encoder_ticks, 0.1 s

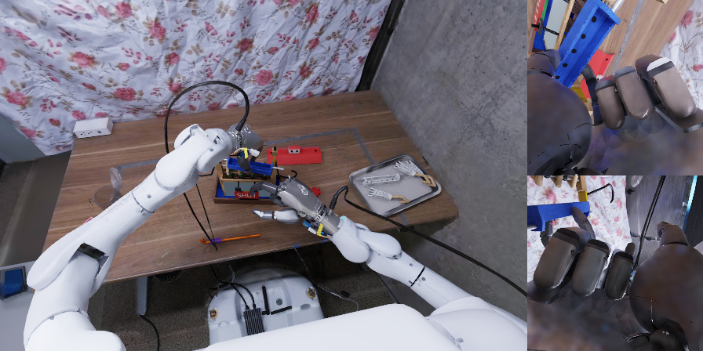R joints -78 -49 -16 -123 -33 25 -22, 377 -1 259, 27 88 -38, -82 0 -58, 36, tips -47 -133 237, -47 -181 242, -20 -140 138, -1 -141 133, 16 -150 128. L joints 7 41 54 -121 46 8 -60, 523 -9 229, 8 22 -97, 92 -38 -1, 27, tips -85 143 213, -84 185 218, -43 153 124, -25 150 119, -9 162 112. Camera 41 38 878, 56 -10 -83, -18 -98 0
1163,1490,1871,652,1668,2338,1797,36,-47,-133,237,-47,-181,242,-20,-140,138,-1,-141,133,16,-150,128,2132,2510,2665,669,2572,2139,1364,27,-85,143,213,-84,185,218,-43,153,124,-25,150,119,-9,162,112

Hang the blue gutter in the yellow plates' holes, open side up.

1163,1490,1871,652,1668,2338,1797,35,-47,-133,237,-47,-181,242,-20,-140,138,-1,-141,133,16,-150,128,2130,2504,2672,674,2578,2141,1364,0,-84,143,213,-84,185,218,-43,153,124,-25,150,119,-9,162,112
